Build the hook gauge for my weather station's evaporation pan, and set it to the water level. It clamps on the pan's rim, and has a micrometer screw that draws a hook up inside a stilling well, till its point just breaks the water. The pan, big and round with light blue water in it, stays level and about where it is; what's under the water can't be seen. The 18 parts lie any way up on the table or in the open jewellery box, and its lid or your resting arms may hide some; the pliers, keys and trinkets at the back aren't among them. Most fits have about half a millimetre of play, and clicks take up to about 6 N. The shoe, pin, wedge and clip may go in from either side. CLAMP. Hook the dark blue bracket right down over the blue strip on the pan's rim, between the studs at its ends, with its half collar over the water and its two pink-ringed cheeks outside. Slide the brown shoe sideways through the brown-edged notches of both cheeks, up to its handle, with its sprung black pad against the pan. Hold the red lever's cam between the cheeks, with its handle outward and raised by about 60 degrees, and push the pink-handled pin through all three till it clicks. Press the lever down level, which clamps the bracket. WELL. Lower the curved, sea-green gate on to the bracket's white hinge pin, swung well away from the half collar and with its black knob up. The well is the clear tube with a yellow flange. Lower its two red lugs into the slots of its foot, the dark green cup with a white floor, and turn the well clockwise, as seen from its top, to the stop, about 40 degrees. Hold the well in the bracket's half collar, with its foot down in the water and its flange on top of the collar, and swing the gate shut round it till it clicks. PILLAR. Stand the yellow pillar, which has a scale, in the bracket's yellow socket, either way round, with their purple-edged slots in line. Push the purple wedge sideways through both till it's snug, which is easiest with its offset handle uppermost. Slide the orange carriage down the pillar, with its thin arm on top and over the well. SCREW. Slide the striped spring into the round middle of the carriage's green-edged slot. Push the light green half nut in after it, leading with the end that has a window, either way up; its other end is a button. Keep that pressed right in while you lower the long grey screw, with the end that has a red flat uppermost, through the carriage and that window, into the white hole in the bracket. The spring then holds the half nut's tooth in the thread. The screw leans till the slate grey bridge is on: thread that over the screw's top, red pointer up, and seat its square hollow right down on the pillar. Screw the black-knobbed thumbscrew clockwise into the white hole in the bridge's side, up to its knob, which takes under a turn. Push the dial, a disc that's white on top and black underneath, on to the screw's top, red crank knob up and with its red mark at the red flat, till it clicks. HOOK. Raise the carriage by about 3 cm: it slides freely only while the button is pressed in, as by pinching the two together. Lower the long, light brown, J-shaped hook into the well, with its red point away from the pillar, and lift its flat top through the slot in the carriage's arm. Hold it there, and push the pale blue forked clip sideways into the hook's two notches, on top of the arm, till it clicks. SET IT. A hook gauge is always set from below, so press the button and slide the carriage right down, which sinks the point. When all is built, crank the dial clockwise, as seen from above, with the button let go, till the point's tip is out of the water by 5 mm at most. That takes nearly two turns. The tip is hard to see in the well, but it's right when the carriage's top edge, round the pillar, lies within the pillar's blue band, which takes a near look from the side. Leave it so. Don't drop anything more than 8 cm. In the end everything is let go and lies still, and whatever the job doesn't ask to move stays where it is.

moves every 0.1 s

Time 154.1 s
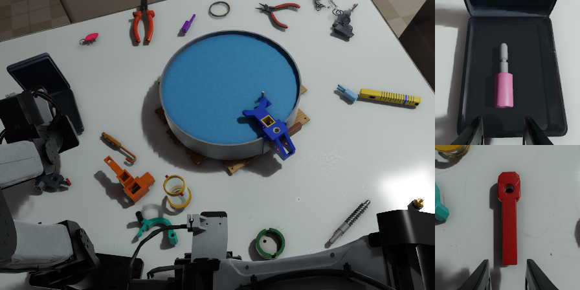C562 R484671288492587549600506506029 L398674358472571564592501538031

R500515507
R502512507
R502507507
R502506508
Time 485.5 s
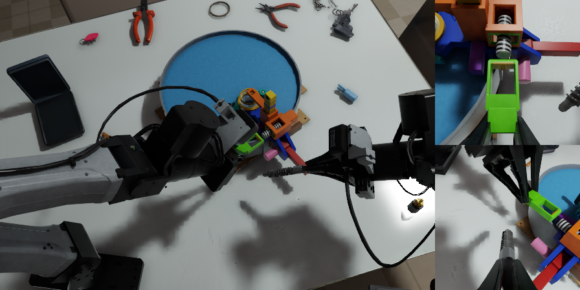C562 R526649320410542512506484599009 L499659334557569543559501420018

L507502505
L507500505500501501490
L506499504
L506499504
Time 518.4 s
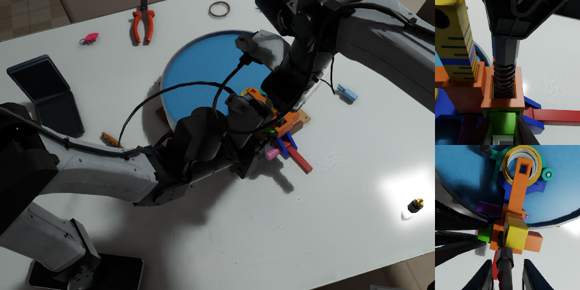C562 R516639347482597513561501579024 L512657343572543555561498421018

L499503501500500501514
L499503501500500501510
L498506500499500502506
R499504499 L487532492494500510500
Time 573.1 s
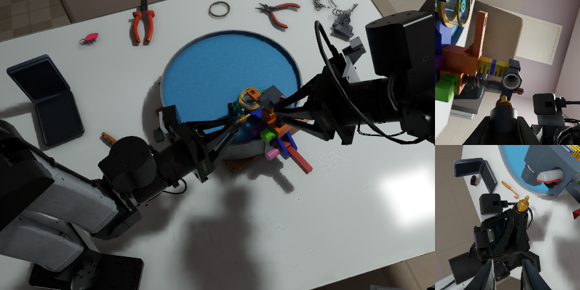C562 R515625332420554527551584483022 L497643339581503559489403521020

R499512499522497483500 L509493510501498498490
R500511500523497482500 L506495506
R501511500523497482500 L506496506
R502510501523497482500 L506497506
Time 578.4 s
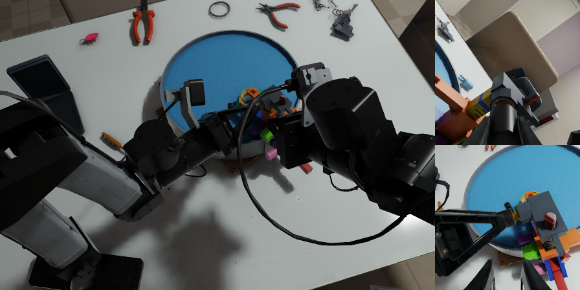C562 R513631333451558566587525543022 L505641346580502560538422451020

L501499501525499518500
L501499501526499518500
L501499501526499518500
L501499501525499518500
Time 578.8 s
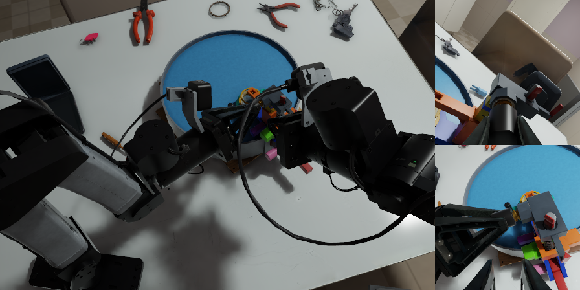C562 R513631333451558566587525543022 L505640346580501560551445434020

L501499501519499514500
L501499501512499509500
L500499501507499505500
L500499501505500503500
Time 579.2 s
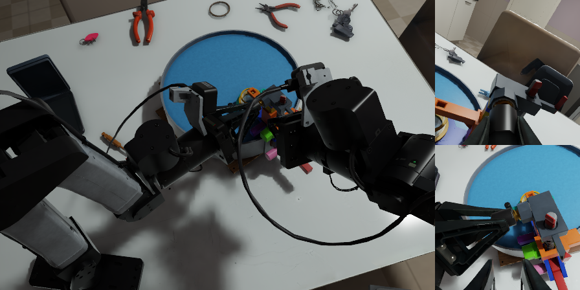C562 R513631333451558566587525543022 L505640346580501560555457428020

L500499501503500502500
hold
hold
hold
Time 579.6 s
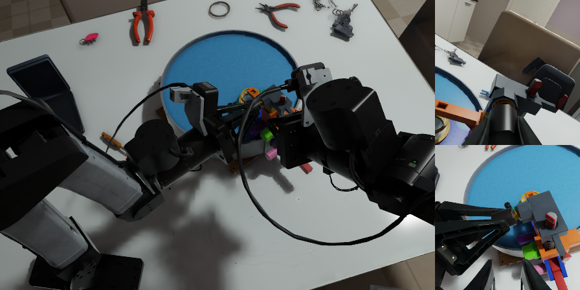C562 R513631333451558566587525543022 L505640346580501560556459427020

L500499501507500505500
L499499502513499509500
L499499502518499513500
L499500502521499515500
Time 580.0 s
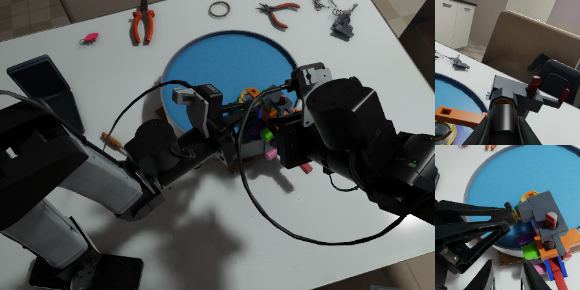C562 R513631333451558566587525543022 L505640346580501560558470424020

L500500502522500516500
L500500502522500517500
L500500501523500517500
L500499501523500516500
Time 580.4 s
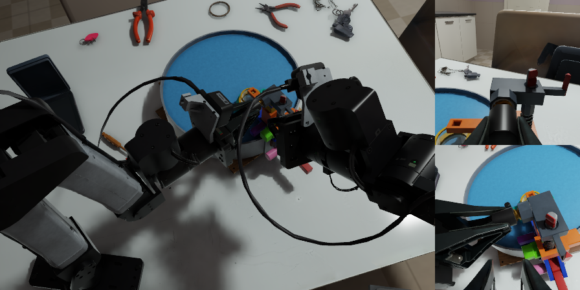C562 R513631333451558566587525543022 L505640346580501560560501420020

L500500501523500517500
L500500501523500517500
L500500502523500517500
L500500501523500516500
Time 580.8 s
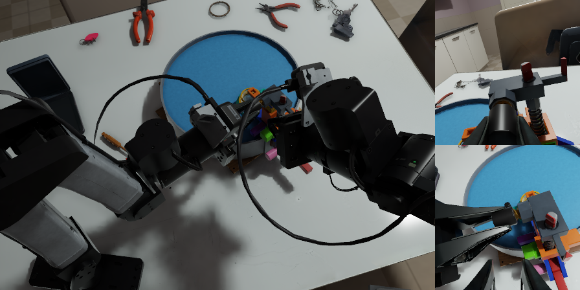C562 R513631333451558566587525543022 L505640346580501560557529424020

L500500501522500516500
L500500501522500516500
L500500501522500516500
L500500501523500517500
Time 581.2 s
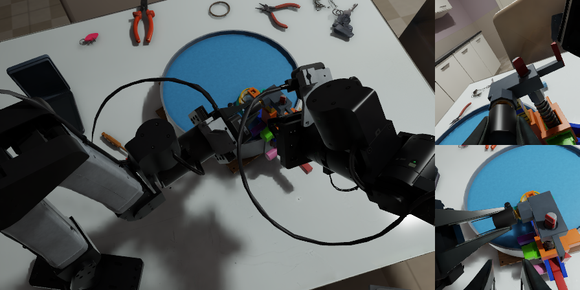C562 R513631333451557566587525543022 L506640346580500560550554433020

L500500501523500517500
L500499501523500517500
L500500501522500516500
L500499501522500516500
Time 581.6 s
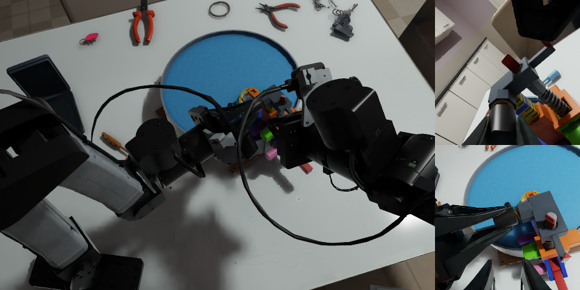C562 R513631333451558566587525543022 L506640346580501560540574446020

L500499501522501516500
L500500501522501516500
L500499501522501516500
L500500501522500517500
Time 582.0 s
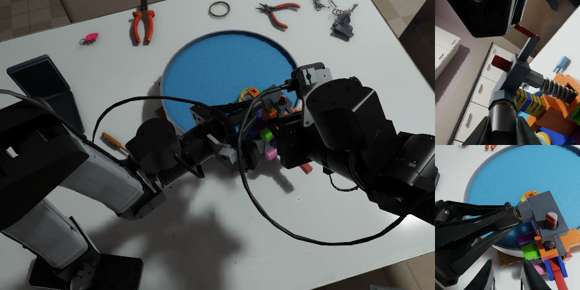C562 R513631333451558566587525543022 L506640346580501560524591466020

L500500501523500517500
L500499501523500516500
L500499501522500516500
L500499501522500516500
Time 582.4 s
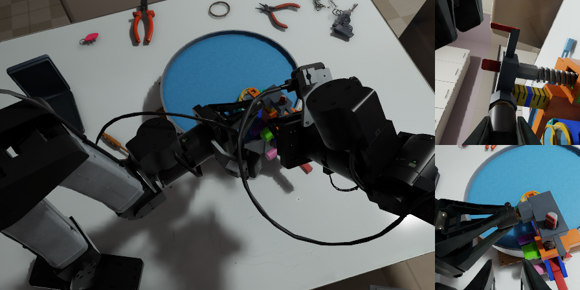C562 R513631333451558566587525543022 L506640346580501559508599488020

L500499501522501516500
L500499501522501516500
L500499501522501516500
L500499501522501516500
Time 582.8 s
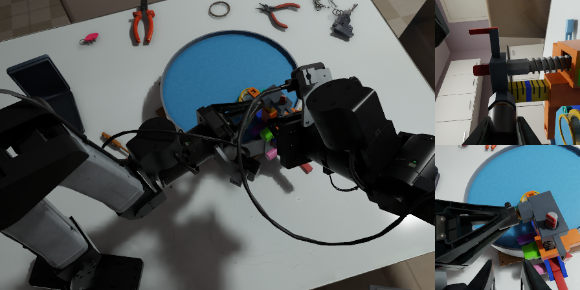C562 R513631333451558566587525543022 L507640346581501559493599508020

L501499500522501516500
L501499500522501516500
L501499500516501511500
L501499500509501507500
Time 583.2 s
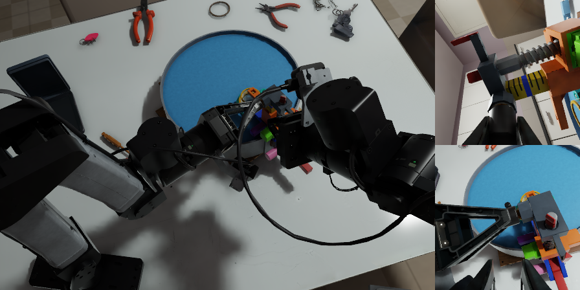C562 R513631333451558566587525543022 L507640346581501559477593530020

L501499500504501503500
hold
hold
hold
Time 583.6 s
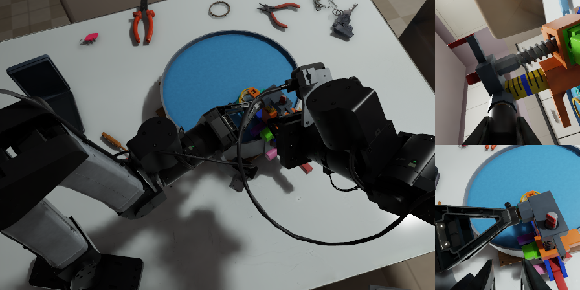C562 R513631333451558566587525543022 L507640346581502559474591533020

hold
L500499500499501499514
L500499500499501499514
L499499500499500499509
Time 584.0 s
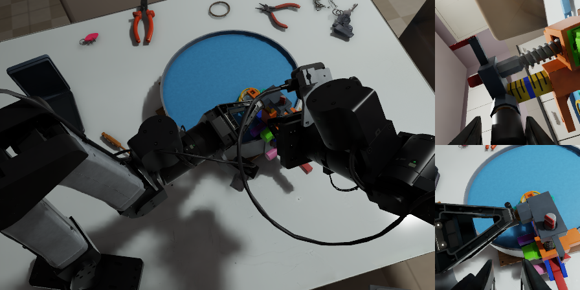C562 R513631333451557566587525543022 L507640346581501558475591533033

L498501500
L498501500
L498501500
L498501500
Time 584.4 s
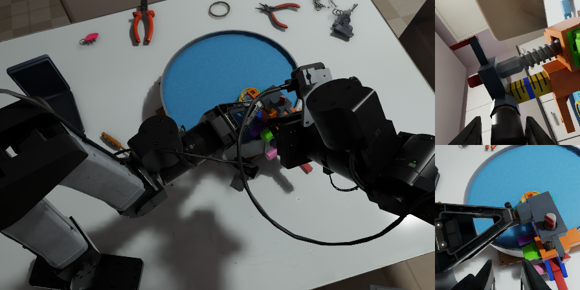C562 R513631333451557566587525543022 L508640346582502558475591532033

L498501500
L498501500
L498501500
L498501499
L498501499
L498502499
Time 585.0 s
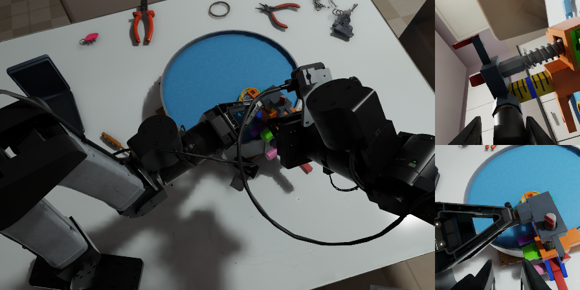C562 R513631333451557566587525543022 L507639346582501558476592532033

L498502499
L498503499
L499502499
L499502500
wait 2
L500501500507500505500
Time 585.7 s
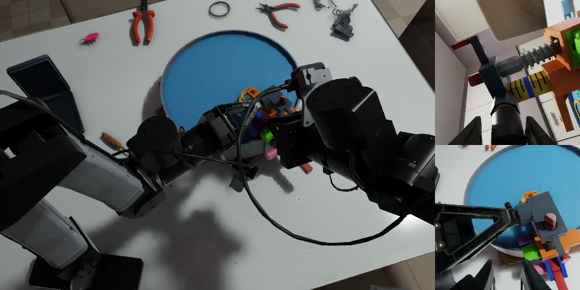C562 R513631333451557566587525543022 L507640345582502558476592532033

L500501500511500507500
L500501500510500507500
L500503501506500506500
L500504501503500504500
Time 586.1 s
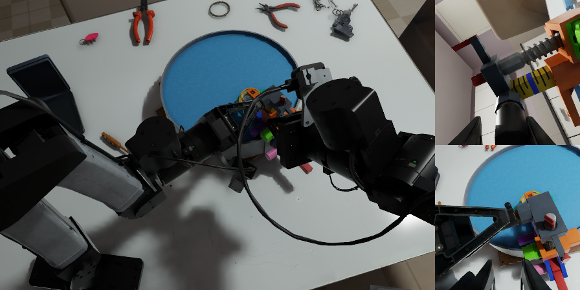C562 R513631333451557566587525543022 L507639345582500558472588539033

L500504501502500503500
L500503501502500503500
L500504501
L500503501
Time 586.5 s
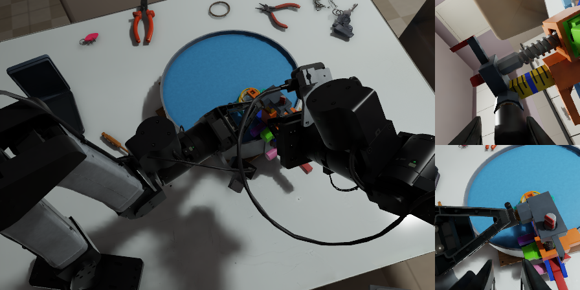C562 R513631333451557566587525543022 L507639345581500558471587540033

L500503500
L501503500
L501503500
L501503500
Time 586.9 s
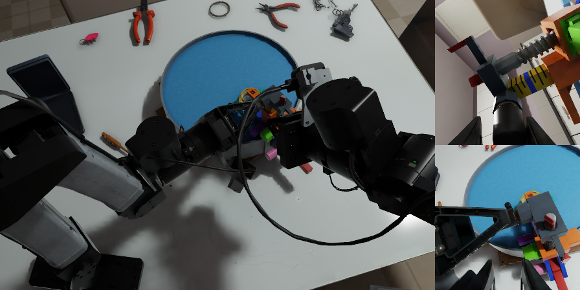C562 R513631333451557566587525543022 L507639345581501558470586541033

L501502500
hold
hold
hold
hold
L500499500
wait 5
L500499500500500500495
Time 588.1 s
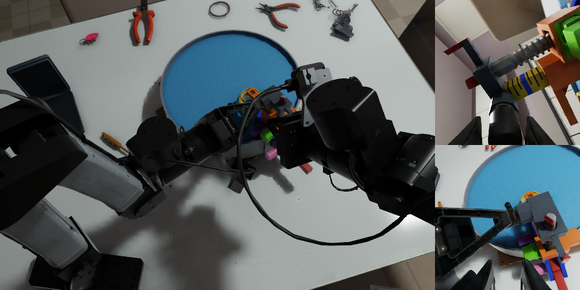C562 R513631333451557566587525543022 L507640345581502558469586540032

L500499500500500500495
L500498500501500499490
L500497500501500499490
L500498500500500499490
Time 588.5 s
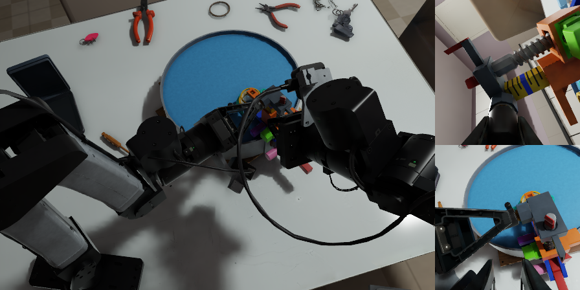C562 R513631333451557566587525543022 L507640345581502558470586540021

L500499500500500500490
L500499500500500500490
L500499500500500500495
L500499500500500499495
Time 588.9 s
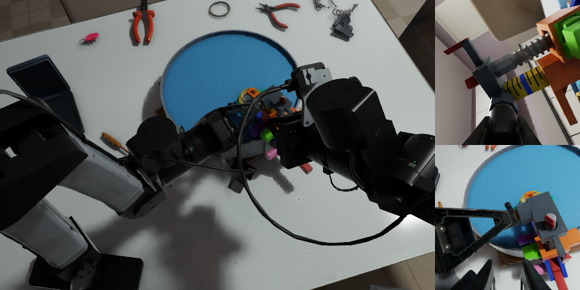C562 R513631333451557566587525543022 L507640345581502558469586540020

L500498500500500499495
L500499500500500500505
hold
hold
L501499500
L502499500
L502499500
L502498500
L502499500
L503498500
L502499500
L502499500
L502498501
L502499501
L502498501
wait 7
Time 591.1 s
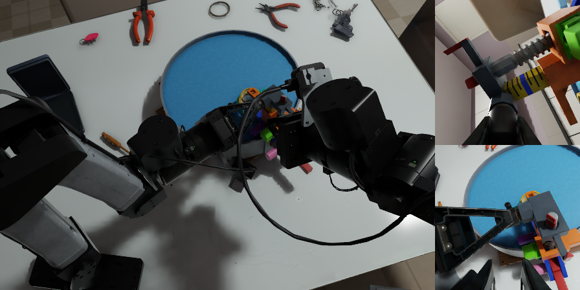C562 R513631333451557566587525543022 L507640346581502558469586540020

L500499500
L500500500
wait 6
L500500500500500500514
L500501500500500500514
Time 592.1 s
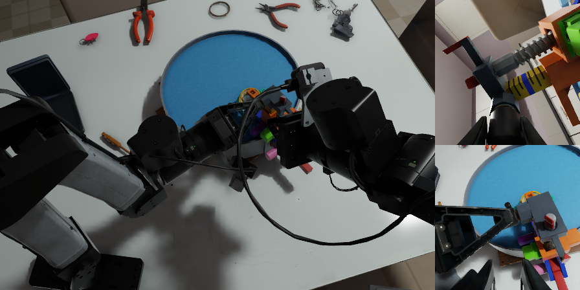C562 R513631333451557566587525543022 L507639346581501558470586541028

L499502500499500501509
L499505499
L499505498
L499501499
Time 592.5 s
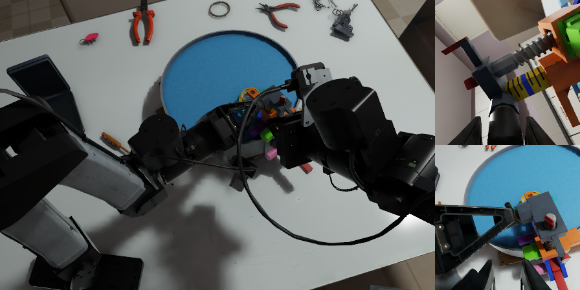C562 R513631333451557566587525543022 L507640346581502558469586540033

hold
hold
L499499499
L499499499
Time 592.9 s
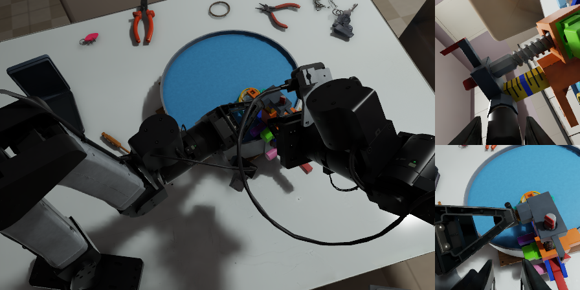C562 R513631333451557566587525543022 L507640346581502558469586540033

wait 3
L499501499
L499502499
L499502499
L500502498
L500502498
L499502499
L497503499496500496500
L496503498491501492500
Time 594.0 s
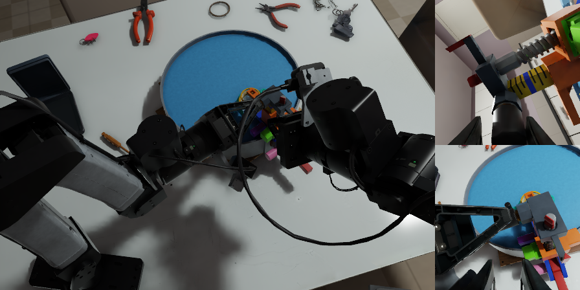C562 R513631333451557566587525543022 L507639346581500558472588539033

L497504498473501480500
L499508499457502471500
L500507500446502463500
L500506500440502458500
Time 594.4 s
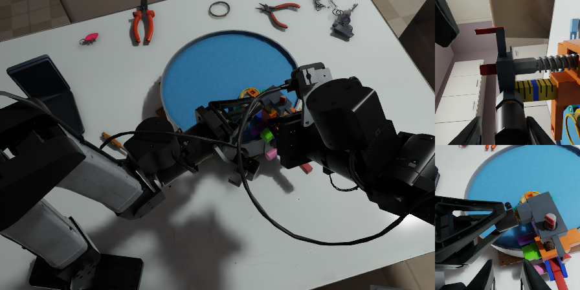C562 R513631333451557566587525543022 L506638345581499559499600503033

L500506500437502456500
L501506500436502455500
L501506501435502455500
L501507501435502455500
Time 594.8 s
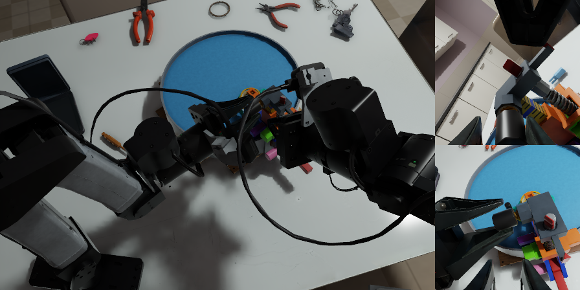C562 R513631333451557566587525543022 L506638346581499559540575447033

L501506501435502455500
L501507500435502455500
L501506500435502455500
L501507500435502455500
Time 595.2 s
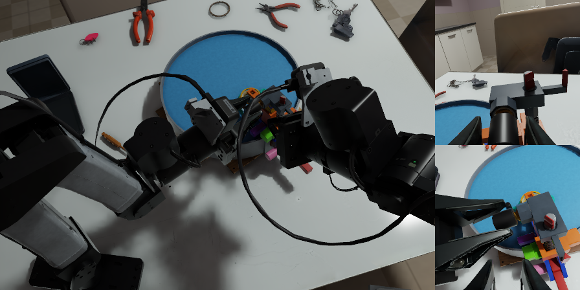C562 R513631333451557566587525543022 L506638346580499559559516421033

L501506501435502455500
L501507500435502455500
L501507500435502455500
L501507501435502455500
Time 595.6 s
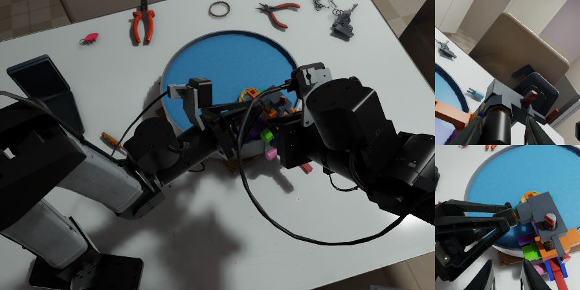C562 R513631333451557566587525543022 L505639346580500559545434439033

L501506501453502468500
L501506500471501481500
L501506500486501492500
L500506500493501497500
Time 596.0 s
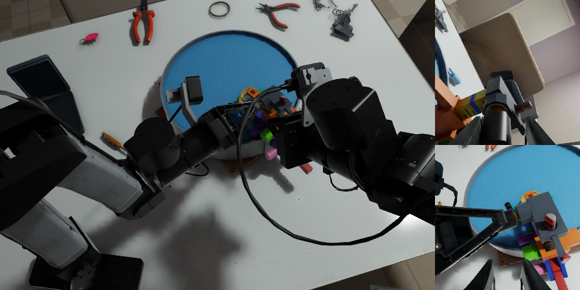C562 R513631333451557566587525543022 L505639346580500559527411464033

L500506500497501500500
L501506500
L501506500
L500504500
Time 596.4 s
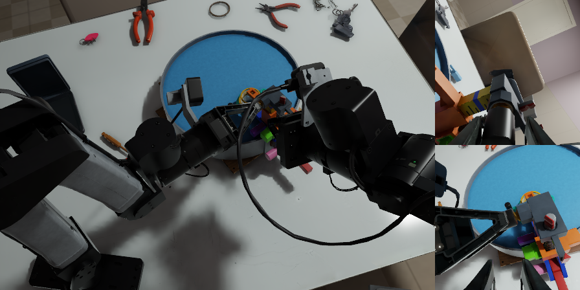C562 R513631333451557566587525543022 L506641346581501559527410466033

hold
hold
hold
hold
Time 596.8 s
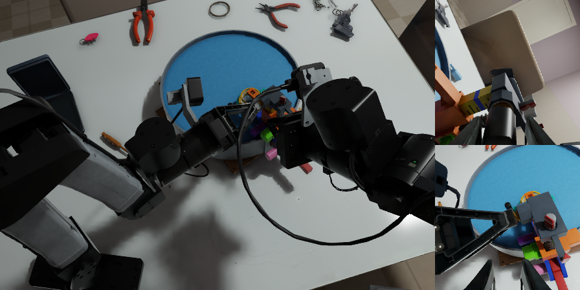C562 R513631333451557566587525543022 L506641346581502559527410466033

L500501501501500500495
L500501501501500500495
L500501500500500501490
L500499500500500500490
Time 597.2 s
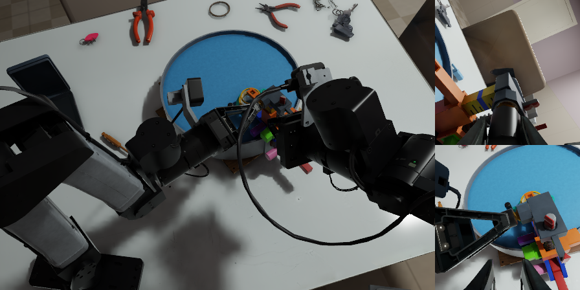C562 R513631333451557566587525543022 L506642346581502559527410466024

L500497500501500500490
L500497500501499499490
L500497500501499499495
L500497500500499499495
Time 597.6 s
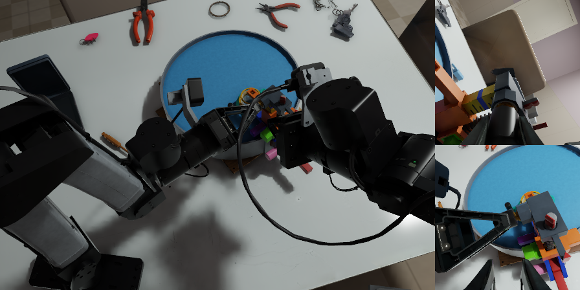C562 R513631333451557566587525543022 L506642346581502558527410465022

L500498500500500500495
L500497500500500499505
L500498500
hold
L501499501505500503500
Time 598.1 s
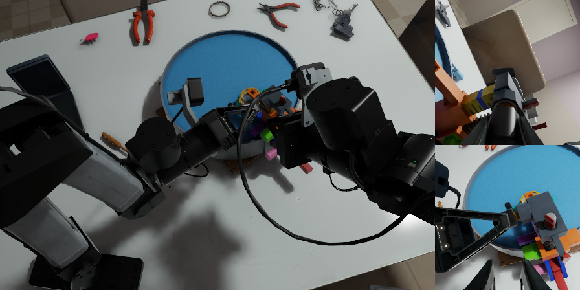C562 R513631333451557566587525543022 L506641346581502558527410465022

L502498501510500507500
L502498501526499518500
L502498501540499528500
L502498501550499535500
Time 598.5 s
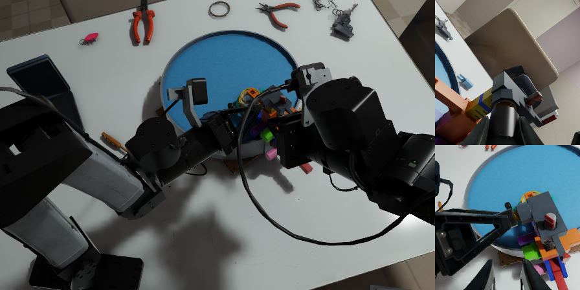C562 R513631333451557566587525543022 L506641347581502559541427445022

L501498502556499539500
L501498502558499541500
L501498502560499542500
L502498501560499543500
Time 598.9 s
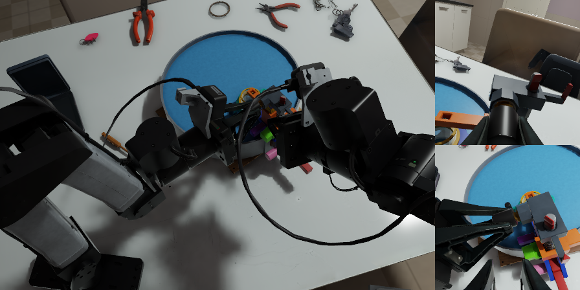C562 R513631333451557566587525543022 L506641347581501559558487420021

L502499501560499543500
L502498501560499543500
L501498501561499543500
L501499501560500543500
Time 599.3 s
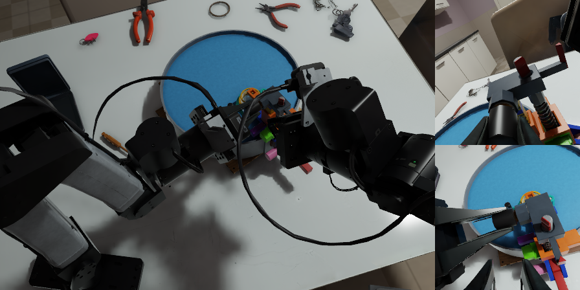C562 R513631333451557566587525543022 L506640346581501559549555432021

L502499501560500543500
L502499500560500543500
L502499500560500543500
L501500500544500531500
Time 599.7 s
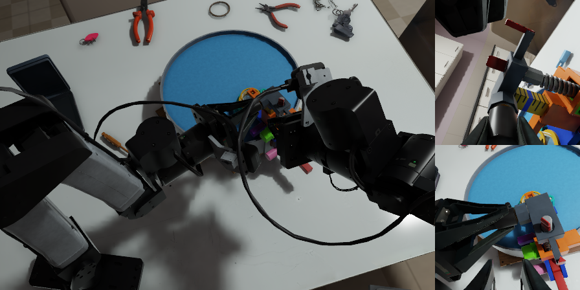C562 R513631333451557566587525543022 L506640346581501559520594471021

L501500500527500519500
L501500500514500510500
L501501499507500505500
L501501499504500503500
